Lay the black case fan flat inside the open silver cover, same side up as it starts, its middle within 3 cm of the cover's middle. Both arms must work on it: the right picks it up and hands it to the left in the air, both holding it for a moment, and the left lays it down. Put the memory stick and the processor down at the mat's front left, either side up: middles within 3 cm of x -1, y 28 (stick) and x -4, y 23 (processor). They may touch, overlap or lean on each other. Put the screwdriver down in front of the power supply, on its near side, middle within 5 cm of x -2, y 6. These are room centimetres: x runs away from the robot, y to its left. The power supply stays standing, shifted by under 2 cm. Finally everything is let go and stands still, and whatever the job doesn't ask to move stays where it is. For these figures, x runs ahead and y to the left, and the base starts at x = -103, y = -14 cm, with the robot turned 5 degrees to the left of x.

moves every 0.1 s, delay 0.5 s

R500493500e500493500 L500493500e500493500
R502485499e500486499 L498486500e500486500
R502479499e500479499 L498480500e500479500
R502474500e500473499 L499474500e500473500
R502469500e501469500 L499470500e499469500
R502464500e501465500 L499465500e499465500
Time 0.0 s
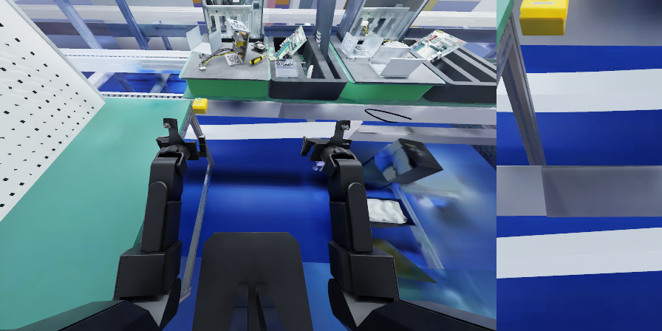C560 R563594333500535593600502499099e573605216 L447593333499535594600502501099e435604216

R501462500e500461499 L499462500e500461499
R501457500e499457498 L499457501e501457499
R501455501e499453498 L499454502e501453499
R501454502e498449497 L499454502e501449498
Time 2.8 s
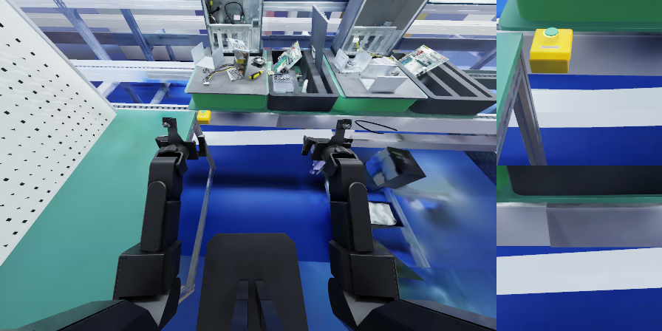C560 R564595337500535593600503499099e574608220 L448595337498535594600501501099e436607220

R499498501 L500497501
R499498501 L500498501
R499498501 L500498500
L500498500
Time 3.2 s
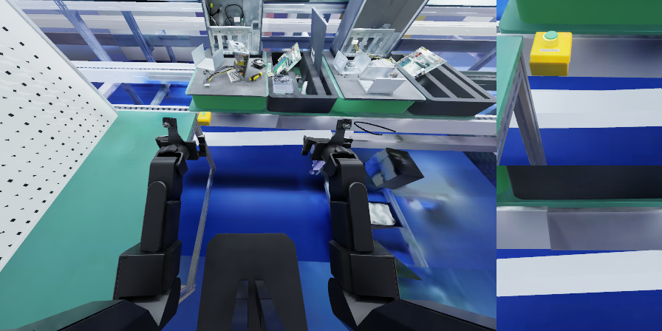C560 R562598336500535593600503499099e573610219 L446598335498536593600501501099e435610219

hold
hold
hold
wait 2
R508489492494501500492 L506491496496504501500
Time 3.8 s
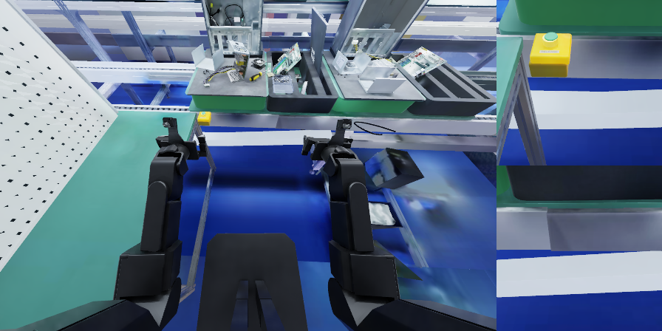C560 R562598336500535594600503499099e573610219 L446598335498535594600501501099e435610219

R515479484489502500492 L512484491491508501500
R526454476486504501478 L521464486489513502500
R537439470483506500483 L525450485488517504500
R540426473486506498475 L530441486490519504500
R540432469484506498485 L528445485489518504500
R524454485494503498492e684360548 L517463493496511503500
R522475475485499492494e670331543 L511471498500507502500e454473535
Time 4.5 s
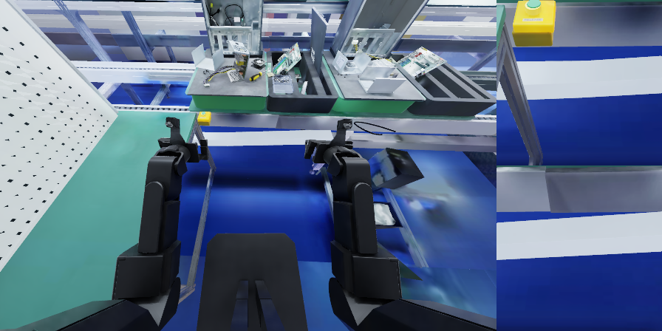C560 R568597327501561579600504496078e580608225 L452596329509555583599500489099e432609225

R525483468480501493493e623333537 L510483491493507503500e416447541
R524484475487502492495e568382523 L504484495498509508500
R517487486496501492500e526444506 L501485501503505506500
R494500494 L506498497
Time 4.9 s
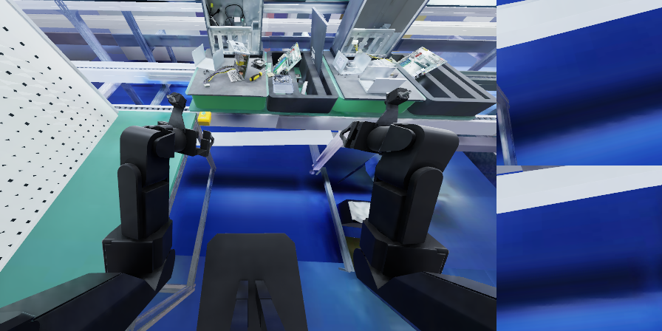C560 R577577323502568573599509489056e602592237 L461581324523566572595500470099e423603238

R490502497499497501500 L504499498
R493500498 L502499498
R494500498 L502499498
R494499498 L501499499
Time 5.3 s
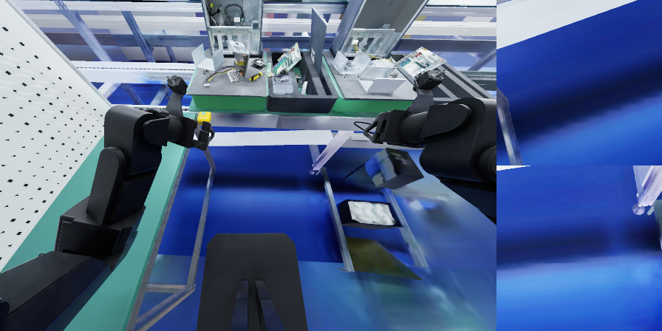C560 R586571316511578562599499484050e637554247 L462577323524571567594501465099e406593249

R495499498
R497500499
hold
hold
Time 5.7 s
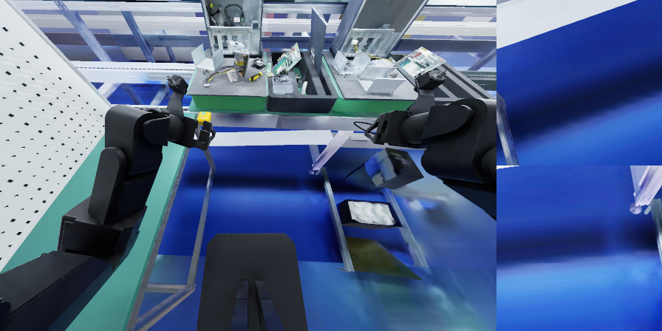C560 R585572316510578561599499486050e637553247 L463577323524570567594501465099e407593249

B505498502
B509497504
B514495507
B518493508
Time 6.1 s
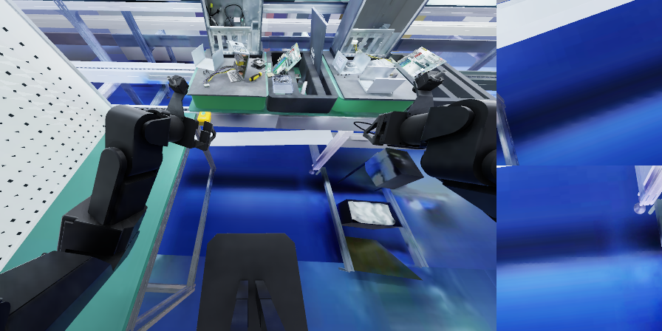C560 R584572315509578561599499487050e637553248 L463577322525571566593501464099e407593249

B519493509
B519492509
B519492509
B519492509
B519492509
B519493509
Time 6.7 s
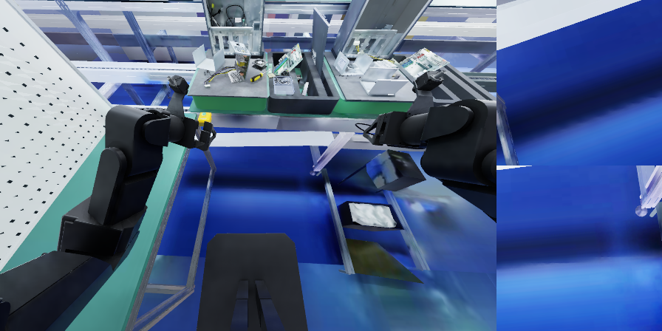C559 R583571316510578561599499485050e635552247 L463576325526571566593501463099e405592252

B519493509
B519493510
B519493510
B519492510
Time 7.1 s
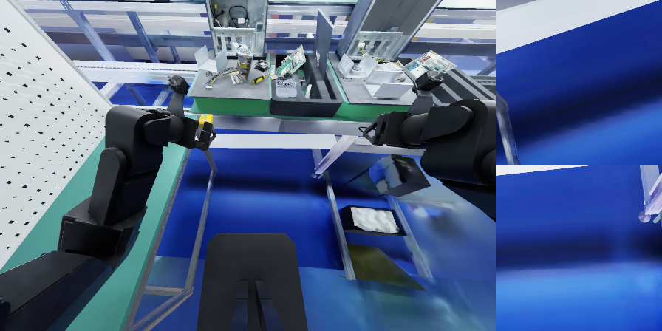C560 R587568317509578561599499486050e639549248 L466573325526571566593501463099e409589252

B520492509
B520492509
B520492509
B519492509
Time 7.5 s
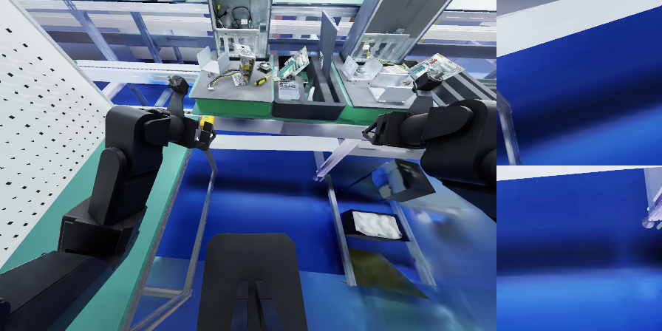C560 R585570317509579561599499487050e639551249 L465575324525571566593501464099e408590251

B519493509
B519493509
B519493509
B519492509
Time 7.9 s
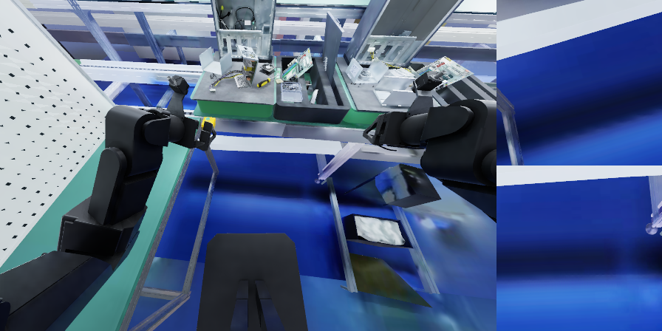C559 R579570321508579561599499487050e632551253 L459575328525571566593501464099e402591254

B519492509
B519492509
B519492509
B519493509
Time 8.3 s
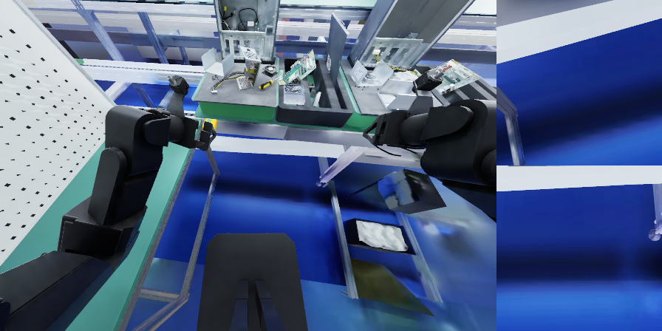C559 R585571318509579561599499487050e638552250 L465576325525571566593501464099e408592252

B519493510
B519493510
B519492509
B519492509
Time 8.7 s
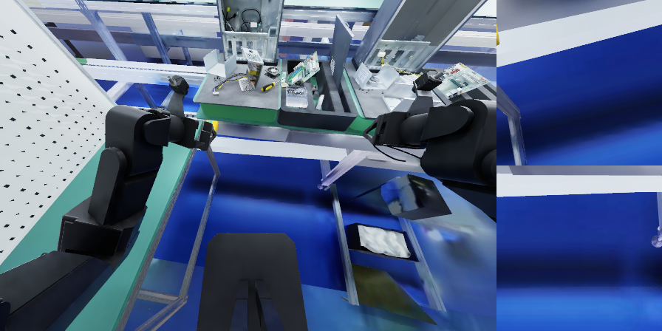C560 R586571317509579561599499486050e639552248 L466576325525571566593501464099e408592252

B519492509
B519492509
B519492509
B519492509
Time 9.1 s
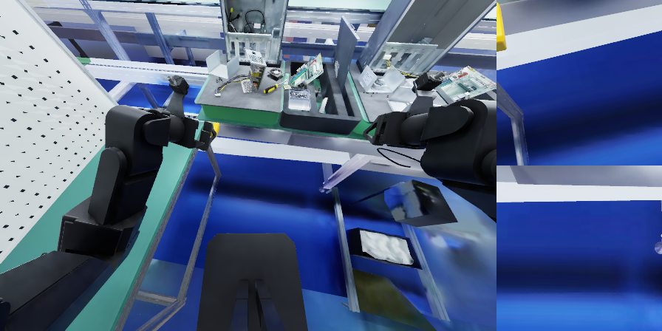C559 R583566318509579561599499486050e636547250 L462571326525571566593501464099e405587253

B519493509
B519493509
B519493509
B519492510
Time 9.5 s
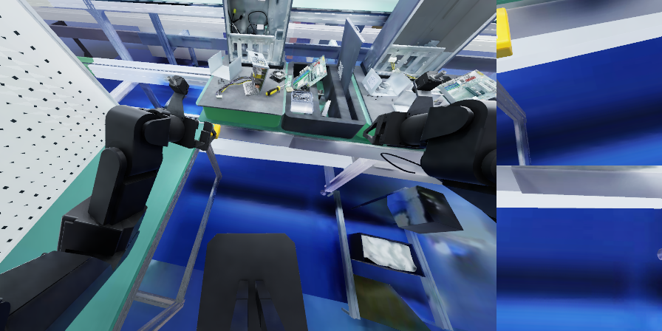C560 R587569317510579561599499485050e639550248 L467574326526571566593501463099e408590254

B519492510
B519492509
B519492509
B519492509
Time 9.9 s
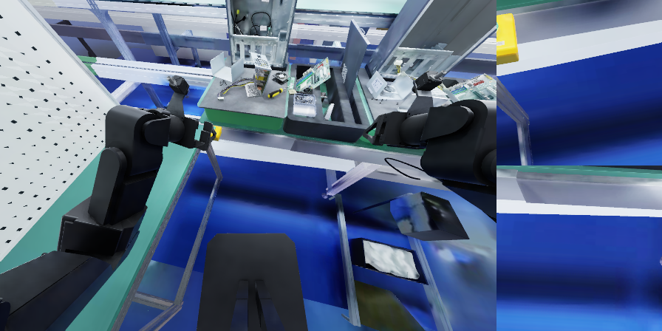C559 R584571318508579561599499487050e638552250 L464576325525571566594501465099e407592251

B519492509
B519492509
B519493509
B519493509
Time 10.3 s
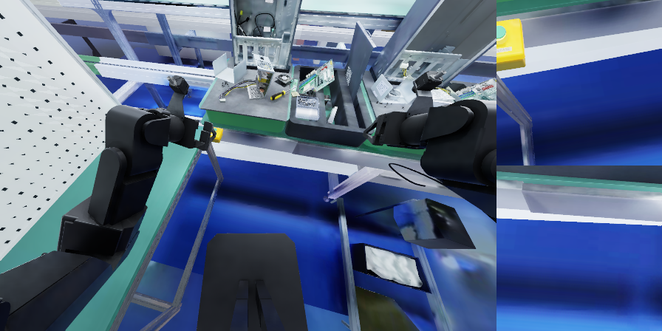C560 R585571319508579561599499487050e639552251 L465576326525571566593501465099e408592252

B519493509
B519492509
B519492509
B519492509
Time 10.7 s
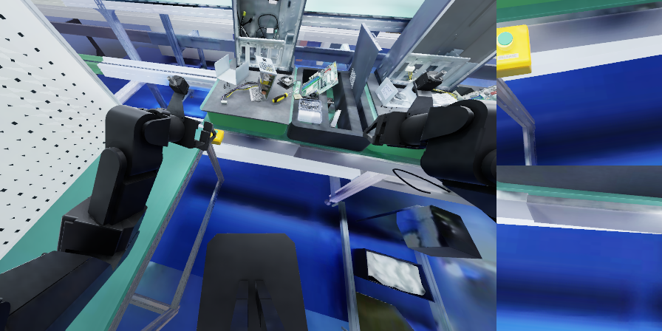C559 R583570320509579561599499487050e637551252 L463575327525571566593501464099e406591253

B519492509
B519492509
B519492509
B519492509
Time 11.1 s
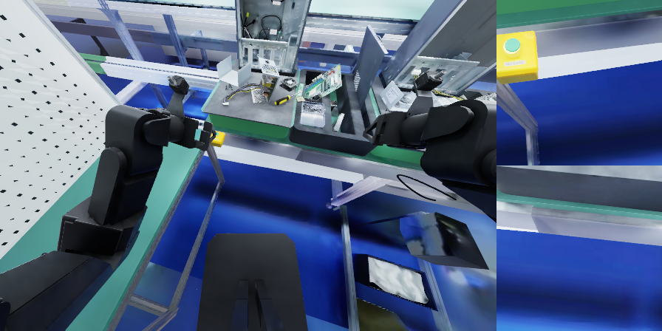C560 R586570317509579561599499486050e638551248 L466575325526571566593501463099e408591252

B519493509
B519493509
B519493509
B519492509
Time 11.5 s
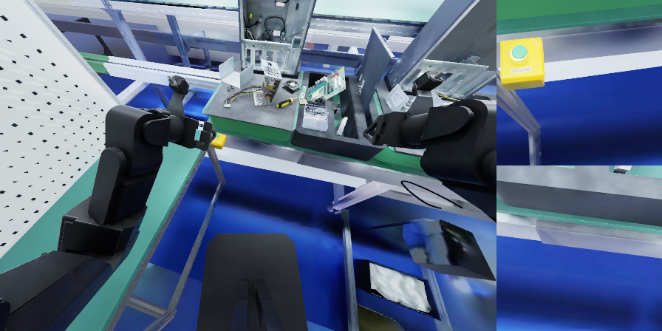C560 R588574322509579561599499487050e641555253 L467579328525571566593501464099e411595255

B519492509
B519492509
B519492510
B519492510
